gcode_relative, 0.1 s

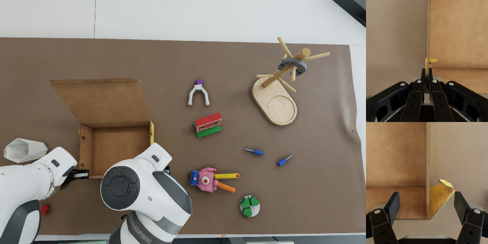R 397 95 83, -1 0 -100, 6 -100 0, 74. L 385 337 83, -1 0 -100, 7 -100 0, 6. Camera 462 0 751, 15 -2 -99, 1 -100 2

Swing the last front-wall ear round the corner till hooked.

T1 G91 G1 X0.0 Y0.0 Z0.0 A0.0 B0.0 C0.0 S73.5
T2 G91 G1 X0.0 Y0.0 Z0.0 A0.0 B0.0 C0.0 S0.4
